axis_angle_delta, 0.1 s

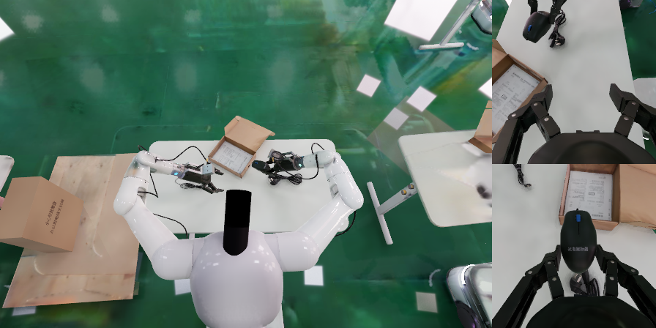R 511 -166 164, 31 59 -74, 88 -47 -1, 56. L 414 67 217, 0 -74 -67, -100 1 0, 88. Camera -131 -35 1479, 45 -2 -89, -6 -100 -1

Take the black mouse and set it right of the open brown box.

right position: 2.8 -2.2 -1.1; rotation: -0.08 0.01 -1.00 6.0; gripper: 1.5
left position: 0.0 0.4 0.6; rotation: -0.49 -0.81 0.31 0.2
